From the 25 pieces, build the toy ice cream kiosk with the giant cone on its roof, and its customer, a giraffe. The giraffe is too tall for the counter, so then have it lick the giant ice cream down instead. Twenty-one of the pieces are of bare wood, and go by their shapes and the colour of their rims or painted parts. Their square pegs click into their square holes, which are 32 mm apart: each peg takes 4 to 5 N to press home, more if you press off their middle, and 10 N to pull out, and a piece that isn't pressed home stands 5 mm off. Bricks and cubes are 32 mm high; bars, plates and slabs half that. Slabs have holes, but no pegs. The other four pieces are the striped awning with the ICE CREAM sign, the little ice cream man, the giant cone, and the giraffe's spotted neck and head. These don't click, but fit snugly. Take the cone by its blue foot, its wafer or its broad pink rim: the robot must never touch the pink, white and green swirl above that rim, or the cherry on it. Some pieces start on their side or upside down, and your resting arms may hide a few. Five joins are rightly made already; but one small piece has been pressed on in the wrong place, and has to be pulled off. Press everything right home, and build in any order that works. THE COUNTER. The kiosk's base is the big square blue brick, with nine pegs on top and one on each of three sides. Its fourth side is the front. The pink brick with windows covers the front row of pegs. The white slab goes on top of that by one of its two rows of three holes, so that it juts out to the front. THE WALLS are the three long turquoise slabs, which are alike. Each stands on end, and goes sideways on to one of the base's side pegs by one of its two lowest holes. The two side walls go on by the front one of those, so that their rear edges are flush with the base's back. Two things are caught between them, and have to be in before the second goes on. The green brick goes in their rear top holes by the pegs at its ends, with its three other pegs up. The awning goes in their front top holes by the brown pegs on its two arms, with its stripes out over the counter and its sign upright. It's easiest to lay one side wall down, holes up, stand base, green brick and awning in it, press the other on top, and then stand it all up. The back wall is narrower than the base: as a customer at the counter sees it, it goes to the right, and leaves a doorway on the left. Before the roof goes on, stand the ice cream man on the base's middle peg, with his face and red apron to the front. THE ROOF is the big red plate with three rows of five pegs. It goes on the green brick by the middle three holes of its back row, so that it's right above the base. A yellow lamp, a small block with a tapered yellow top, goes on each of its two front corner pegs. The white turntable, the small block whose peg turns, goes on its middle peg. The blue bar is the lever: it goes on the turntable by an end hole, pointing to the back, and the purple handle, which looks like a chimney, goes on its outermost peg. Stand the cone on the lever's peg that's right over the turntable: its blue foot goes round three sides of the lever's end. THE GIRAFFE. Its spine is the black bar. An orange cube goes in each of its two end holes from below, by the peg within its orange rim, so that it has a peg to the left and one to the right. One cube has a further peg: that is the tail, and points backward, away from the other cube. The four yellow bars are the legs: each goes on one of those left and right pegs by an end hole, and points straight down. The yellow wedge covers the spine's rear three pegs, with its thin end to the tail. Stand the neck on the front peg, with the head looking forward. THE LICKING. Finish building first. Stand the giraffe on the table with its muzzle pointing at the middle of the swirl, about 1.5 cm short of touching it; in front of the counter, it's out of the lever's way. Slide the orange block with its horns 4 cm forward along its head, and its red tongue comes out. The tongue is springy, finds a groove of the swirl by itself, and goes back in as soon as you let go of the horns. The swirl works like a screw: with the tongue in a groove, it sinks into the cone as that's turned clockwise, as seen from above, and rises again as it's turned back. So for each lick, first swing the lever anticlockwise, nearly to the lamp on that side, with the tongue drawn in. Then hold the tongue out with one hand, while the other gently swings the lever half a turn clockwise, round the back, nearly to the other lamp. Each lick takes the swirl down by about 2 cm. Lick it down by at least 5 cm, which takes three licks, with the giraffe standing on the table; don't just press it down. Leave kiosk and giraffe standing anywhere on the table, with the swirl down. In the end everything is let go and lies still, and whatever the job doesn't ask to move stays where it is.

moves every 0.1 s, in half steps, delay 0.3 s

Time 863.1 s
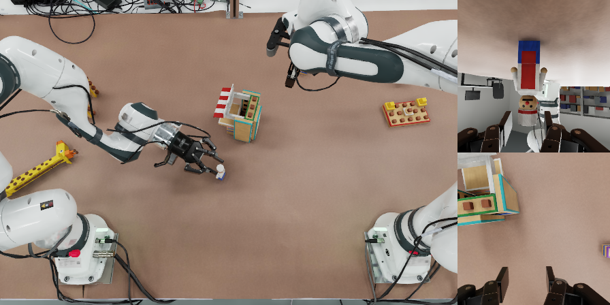C570 R541707388498600498536503593050e610601298 L485738324586526456545501589044e366622331

R455498461504504496500 L488504500
R455500457504504496500 L484502502
R453502453504504496500 L480500504
R445504445504504496500 L476496504
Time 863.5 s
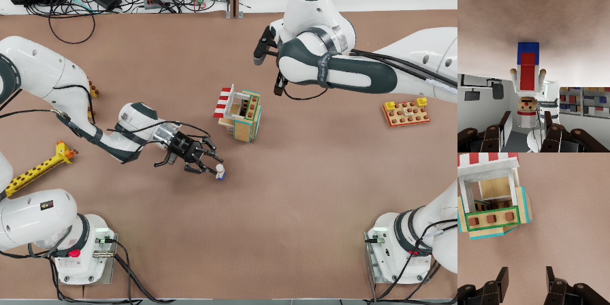C570 R532707381498600498537503593050e609601296 L485738324586527457545501589044e366622331

R459504457504504496500 L476496502
R459506453504504496500 L468490505
R457510449504504498500 L460486509
R451514439504506498500 L452482515
